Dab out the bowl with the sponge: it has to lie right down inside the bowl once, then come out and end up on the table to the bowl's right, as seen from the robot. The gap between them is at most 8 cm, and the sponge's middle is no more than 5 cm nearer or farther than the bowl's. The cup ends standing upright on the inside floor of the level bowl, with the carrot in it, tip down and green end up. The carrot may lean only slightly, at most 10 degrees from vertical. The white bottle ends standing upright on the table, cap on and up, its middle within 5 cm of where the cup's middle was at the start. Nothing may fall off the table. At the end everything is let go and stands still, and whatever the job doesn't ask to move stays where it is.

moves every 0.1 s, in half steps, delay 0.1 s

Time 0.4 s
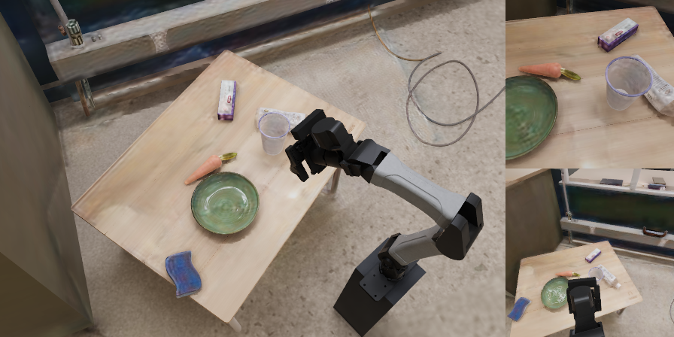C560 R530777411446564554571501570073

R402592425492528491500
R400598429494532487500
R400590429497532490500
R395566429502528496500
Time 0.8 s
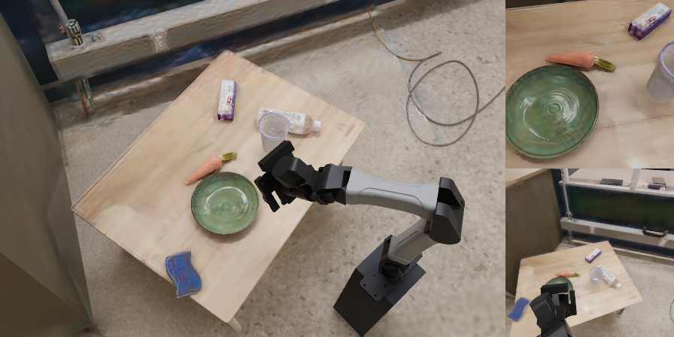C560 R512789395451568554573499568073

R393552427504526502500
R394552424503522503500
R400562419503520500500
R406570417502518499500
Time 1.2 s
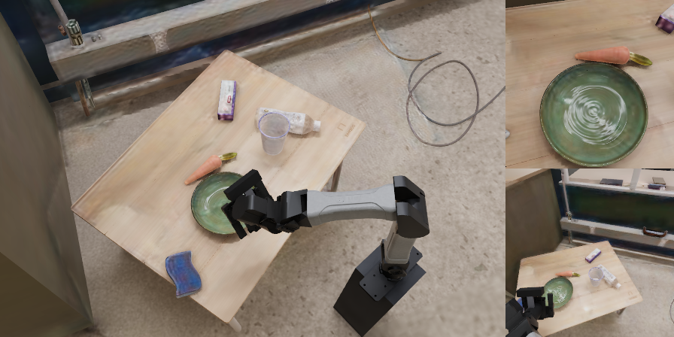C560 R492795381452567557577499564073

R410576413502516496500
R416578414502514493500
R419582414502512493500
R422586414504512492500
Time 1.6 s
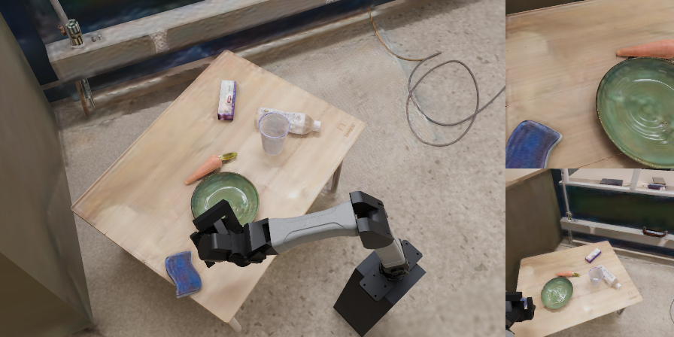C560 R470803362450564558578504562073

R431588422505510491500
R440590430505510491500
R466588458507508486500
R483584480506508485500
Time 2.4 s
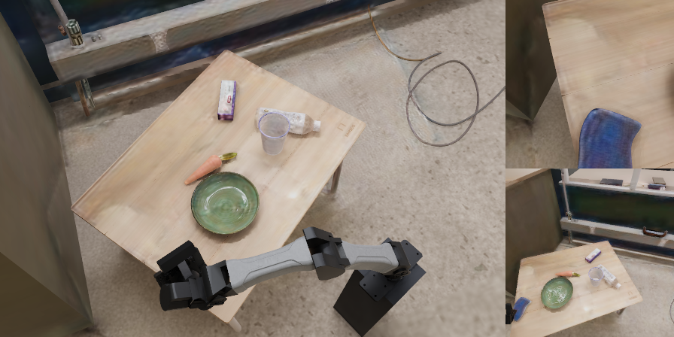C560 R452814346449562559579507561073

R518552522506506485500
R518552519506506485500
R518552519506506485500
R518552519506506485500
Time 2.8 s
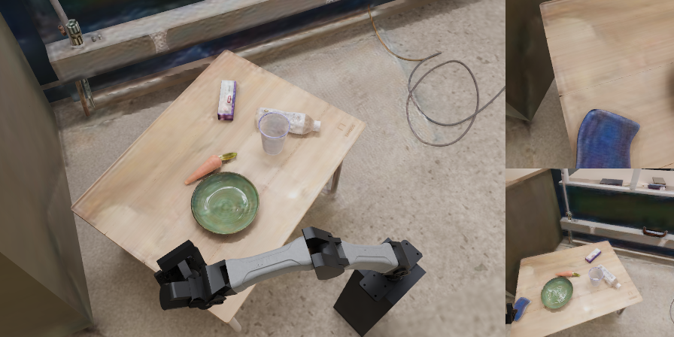C560 R452815347449562560579507560073

R517548517504504486500
R516534513504504489500
R509514508501502494500
R507504502
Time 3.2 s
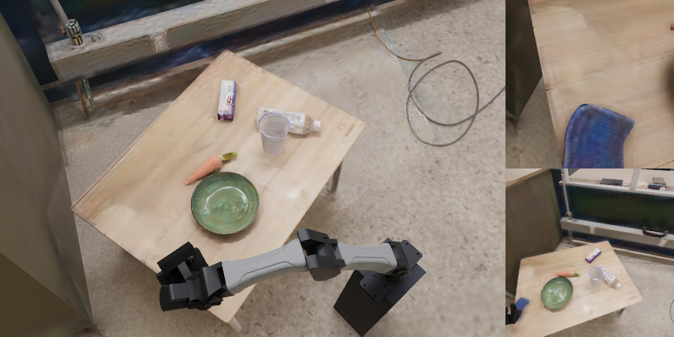C560 R453821349454563562581501559073

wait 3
R502504499
R500506500
R497508505
R492510509
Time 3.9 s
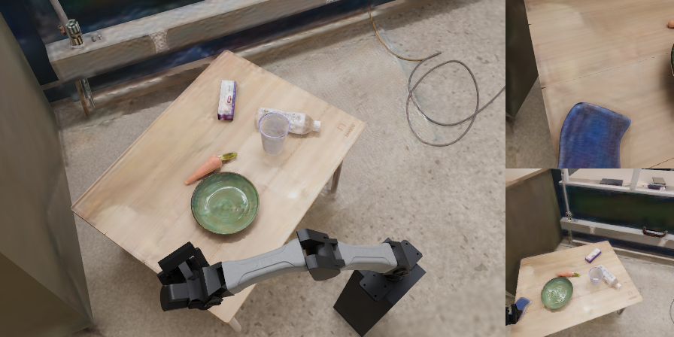C560 R454822350455564562581500559073

R487516513
R484520516
R480524514
R479526509
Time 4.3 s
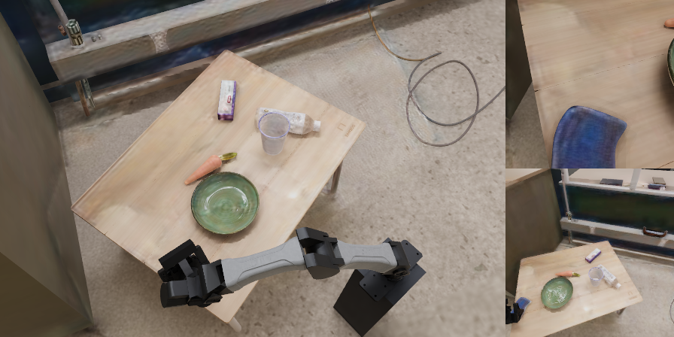C560 R454823352456564563582500557073

R478526505
R478528502
R480530501
R481532502
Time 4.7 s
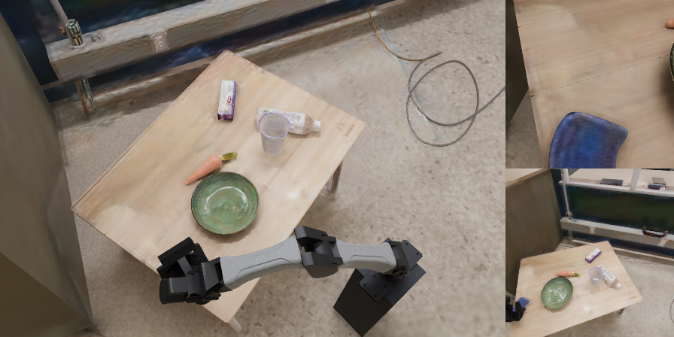C560 R453825354456563564582500557073

R483528501
R486522499
R489520496
R489518493
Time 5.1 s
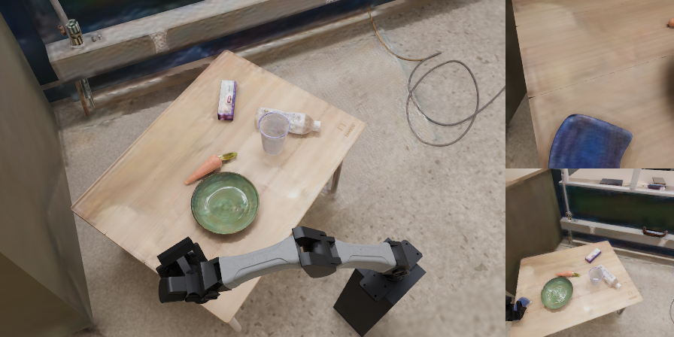C560 R452826355456563564582500557073

R489518493
R489516493
R491514495
R493510495
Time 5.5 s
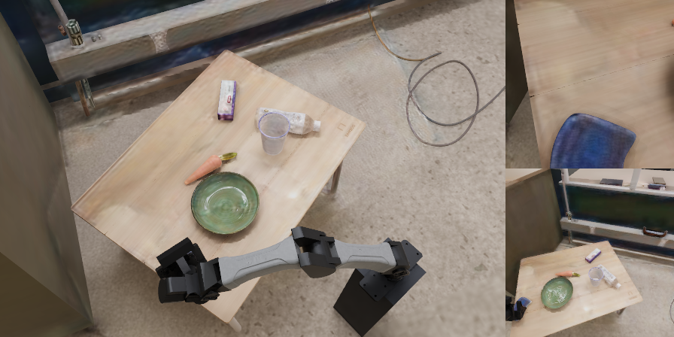C560 R451827355455563563582500558073

R495506497
R497502497
hold
hold
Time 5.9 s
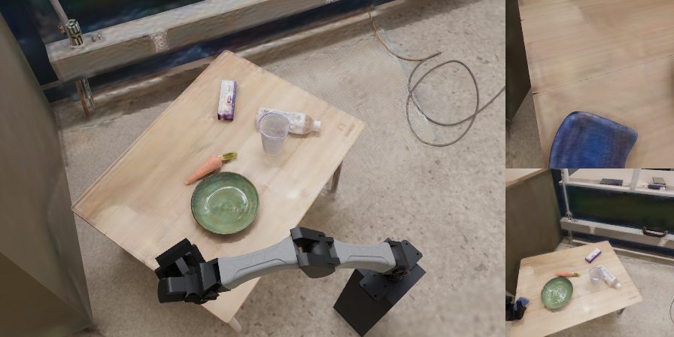C560 R451828354454564562581501559073

hold
hold
R503498500502502499476
R501498502500502500476
R501498502502502499486
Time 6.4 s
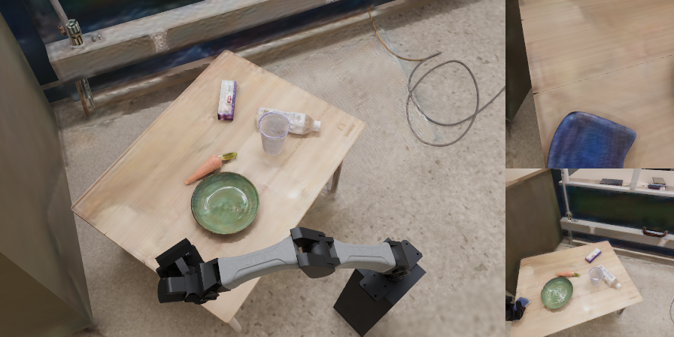C560 R451828354454564562581501559063

R501498502502502499488
R501498502502502499488
R501496502500502500488
R501496502
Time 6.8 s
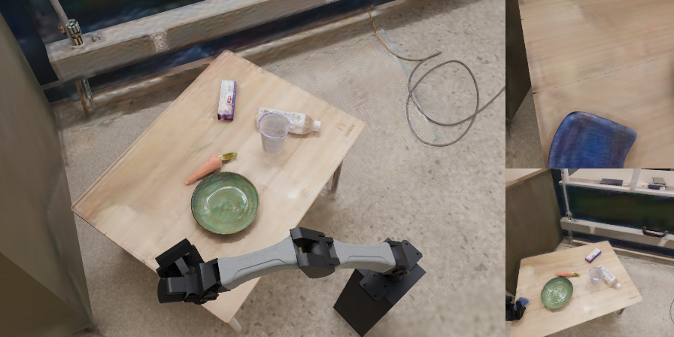C560 R450829354454564562581501559063

hold
R501484502
R503470500
R502442499509494498490
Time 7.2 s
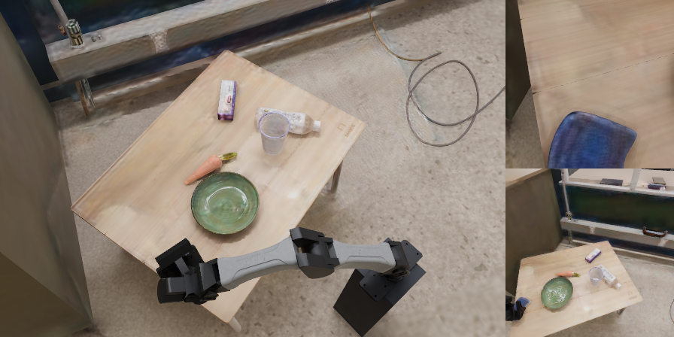C560 R451828354455565562581500559063

R502416496514486499490
R516390526528490503490
R535372559538494505490
R555358595536502509490
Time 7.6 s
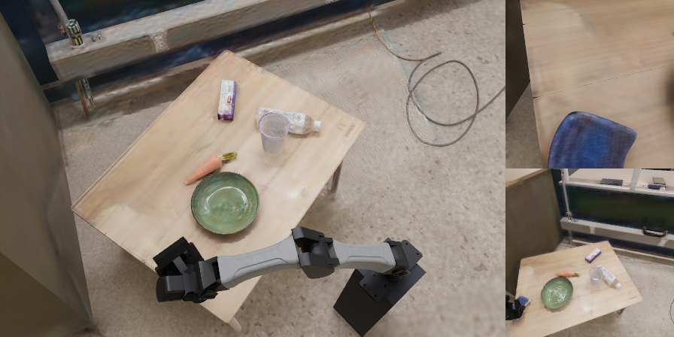C560 R453825356456563565579492561063

R553340615528504521490
R546352638514508530490
R546374654504510530490
R548412652496508527490
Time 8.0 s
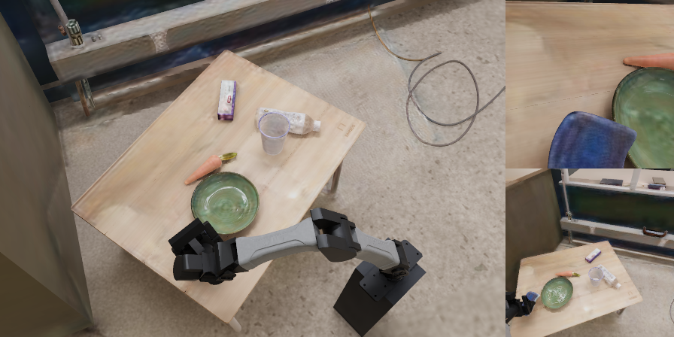C560 R465813373459556572580484558063

R548444640485502523490
R543472615478496518490
R534484599474492519490
R517488564478488521490
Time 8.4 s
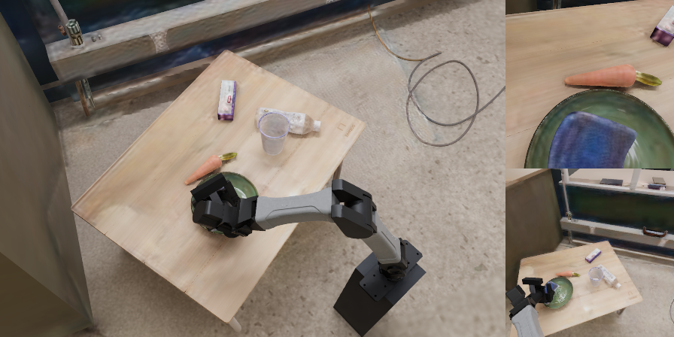C560 R476812399466560572586489550063

R504490536482486520490
R489486506491486520490
R478480489497486521490
R477472485500486518490
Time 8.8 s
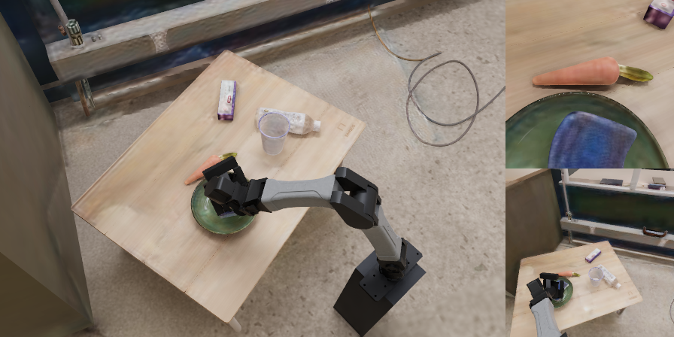C560 R481818408466567566586495550063

R480464488501490517490
R481460490503490516490
R485460491503492516490
R487460490504492515490
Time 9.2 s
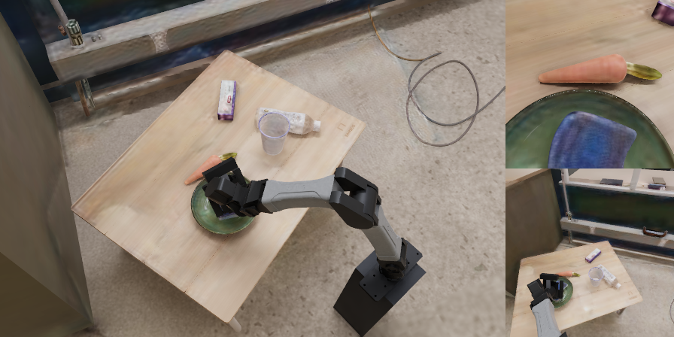C560 R480819408464567565586497552063

R488462492504492515490
R491460492503494513490
R488460495503496513490
R489468496503496510490
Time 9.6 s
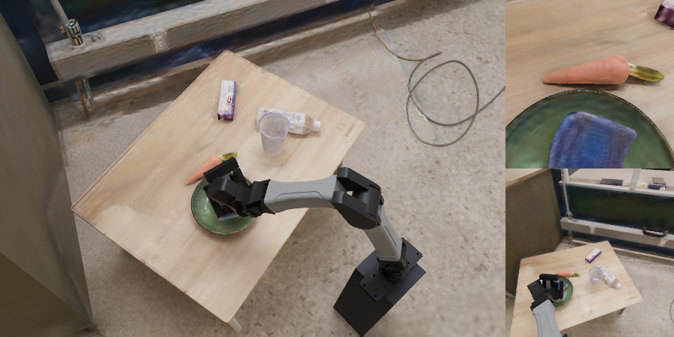C560 R479816407459565564584500554063

R493486495
R502506496
R506516498498500494490
R507516499498502494490
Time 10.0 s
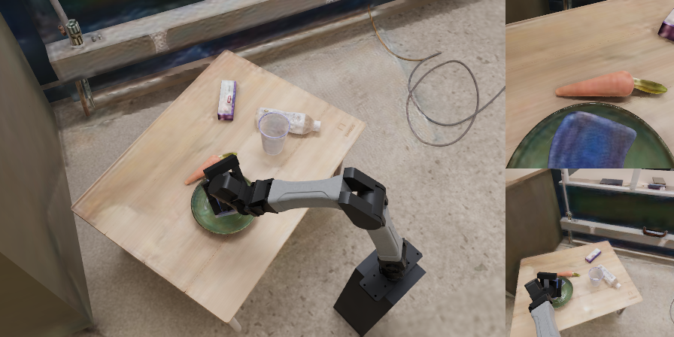C560 R478813407455562565584503555063

R506514501
R506512501
R506512501
R506512501
R506512501
R504510502
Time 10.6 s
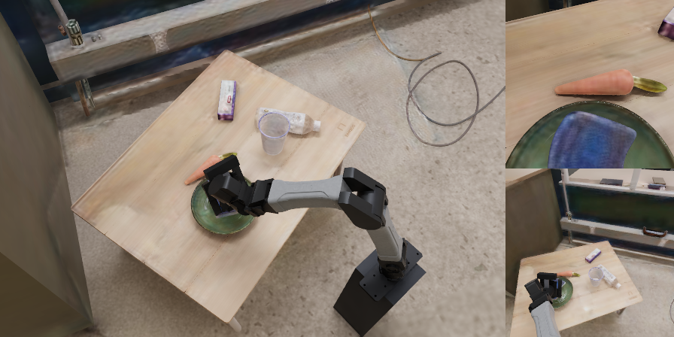C560 R478813406456563564584502555063

R501508502
R500506503
R497506503
R497504503
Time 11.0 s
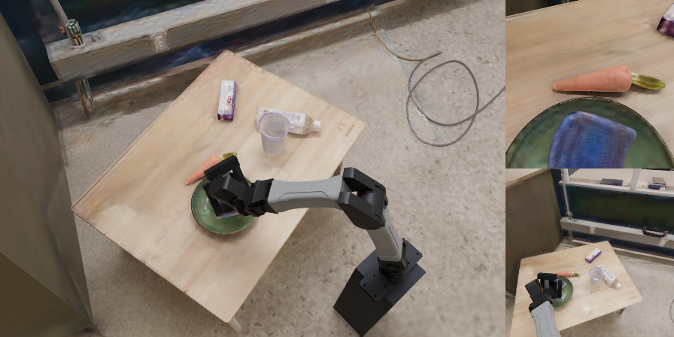C560 R479814406457564564584501555063

R495500504
R495494504
R495492504
R497492503
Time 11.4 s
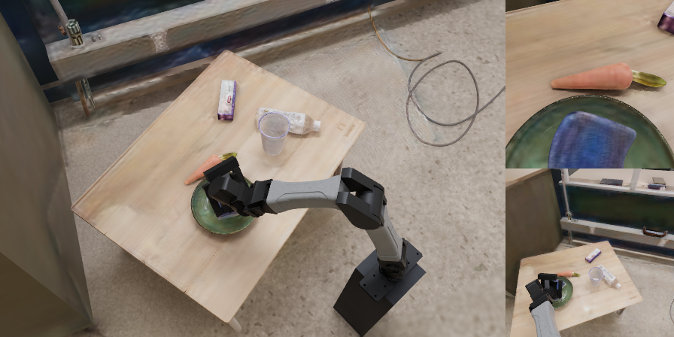C560 R479815406458564564584501555063

R497494503
R498496501
R498496501
hold
hold
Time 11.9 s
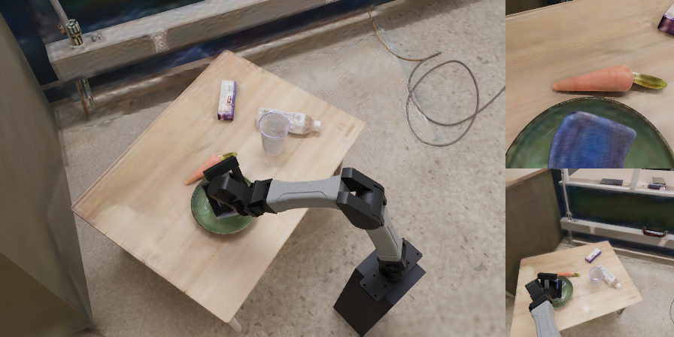C560 R478814406457564564584501555062

R501506502
R501512502
R500526500
R500540500
R500544500
R502546499
R506546498
R506542498
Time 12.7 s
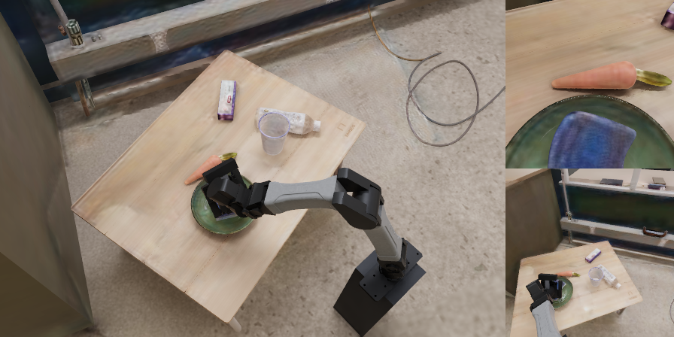C560 R478818407457564564584501555062

R506534498
R504534499
R504534499
R506538498
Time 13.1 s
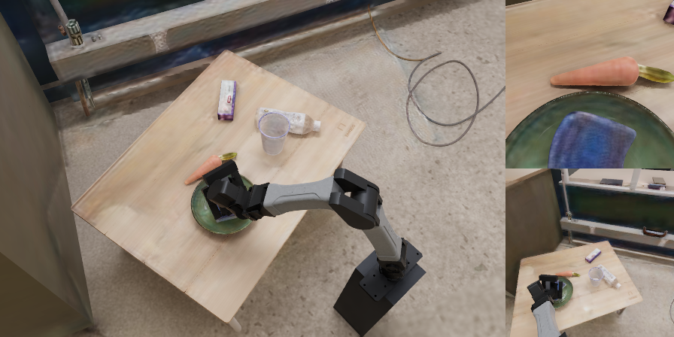C560 R477820407457564564584502554062

R509540498
R509534498
R509528498
R509522498
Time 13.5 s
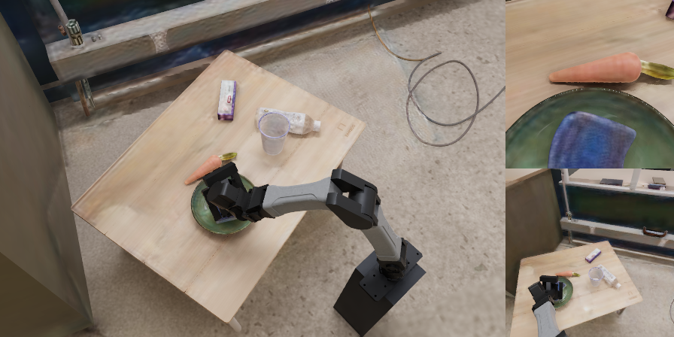C560 R477823407457564564584502554062

R509522498
R510522497502498499514
R510522497502498499512
R509518498500498497510
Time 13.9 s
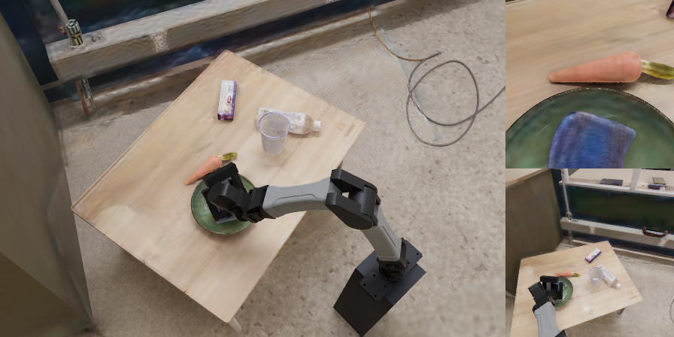C560 R478824407457563564584502554070

R502506499
hold
hold
hold
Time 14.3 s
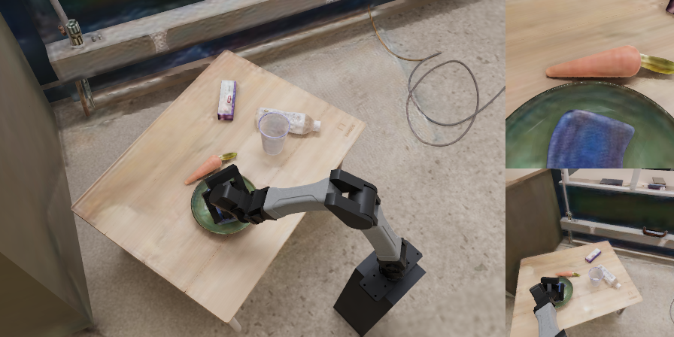C560 R478825406457564564584502554074

hold
hold
hold
R502502499499500498476
R502502499500500500476
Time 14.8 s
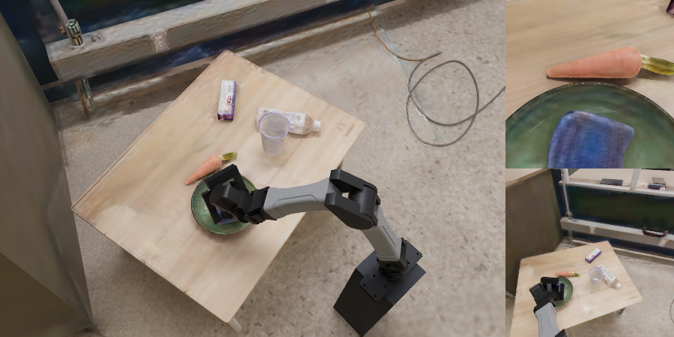C560 R478825406457563564584502555069

R502502499500500500487
R502502499500500500488
R502502499500500500488
R502502499500500500488
R502490499
R502476499
R508440506500494500490
R514406514500490500490
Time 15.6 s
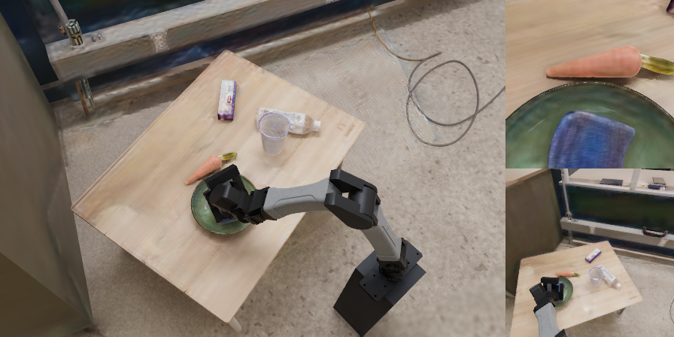C560 R478825406457563564584501555062

R541376528495484507490
R561350540491480518490
R550366539494486521490
R560402536492486519490
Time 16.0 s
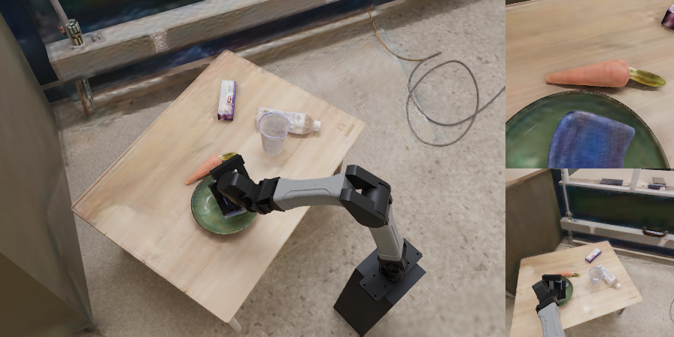C560 R484814410453564561581503559062

R562450522490482513490
R575476516486478511490
R574478527490480513490
R564466540497482518490
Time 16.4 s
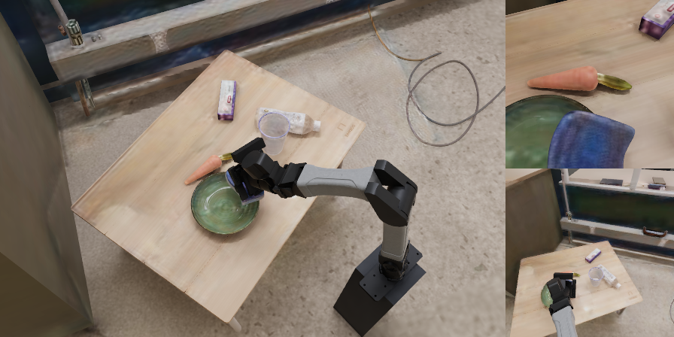C560 R496811416449566555578509562062

R554462541504480520490
R540482537509480514490
R534500535514480507490
R526510535515482503490
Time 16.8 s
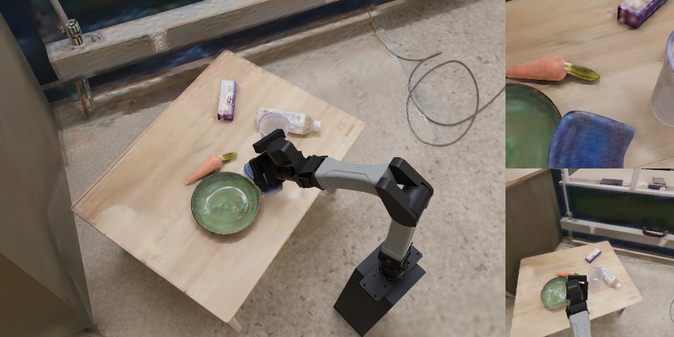C560 R508815423446567551576511565062

R513498525514484504490
R503504526513488503490
R495510522513490500490
R495522519512494498490
